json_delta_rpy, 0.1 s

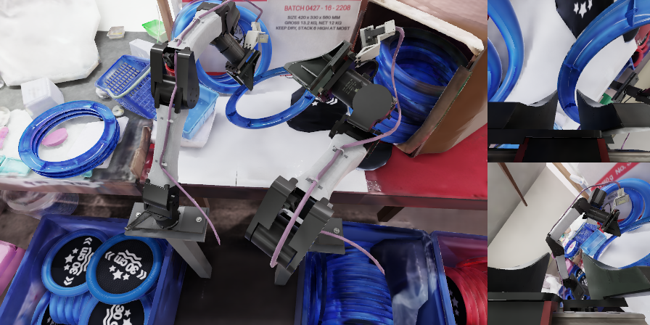R 216 -126 377, 65 74 13, 54 -34 -77, 71. L 437 0 137, 4 -58 -81, -71 -59 39, 38. Camera -260 -72 762, 53 8 -84, 10 -100 -3

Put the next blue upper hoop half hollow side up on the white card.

{"right": {"grip": 0.80}, "left": {"position": {"x": 7.5, "y": -4.7, "z": -4.3}, "rotation": {"roll": 3.0, "pitch": -2.3, "yaw": -2.5}, "grip": 0.00}}
